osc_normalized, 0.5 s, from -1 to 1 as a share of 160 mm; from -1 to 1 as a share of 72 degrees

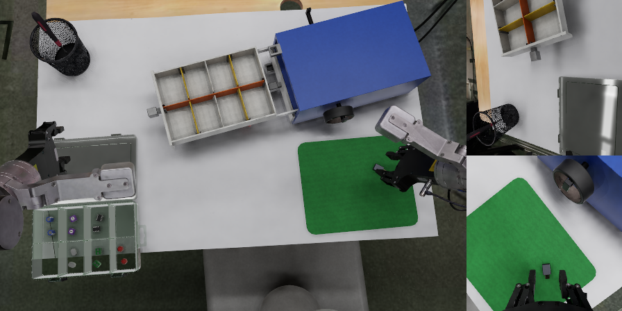R 301 -154 62, 23 30 -93, 80 -60 1, 32. L 351 426 159, 50 0 -86, -86 -1 -50, 45. Camera 204 146 816, 17 -1 -98, -6 -100 0

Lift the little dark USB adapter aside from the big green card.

[0.002, 0.002, -0.224, -0.002, -0.002, 0.033, 0.07, 0.000, 0.000, 0.000, 0.000, 0.000, 0.000, -0.27]
